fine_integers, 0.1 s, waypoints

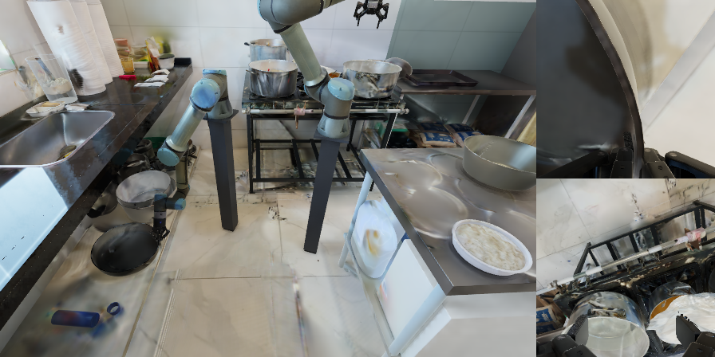R 370 -362 1269, 47 1 -89, 1 100 1, 87. L -361 637 70, -52 -11 -85, 65 -70 -30, 5. Camera -1167 -343 1421, 76 24 -60, 31 -95 2
36980,-36190,126945,115,26579,171,8744,-36092,63666,7017,-26767,-11692,8194,456

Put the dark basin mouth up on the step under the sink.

36981,-36191,126948,115,26578,170,8751,-35594,64027,6106,-26686,-11682,8167,5
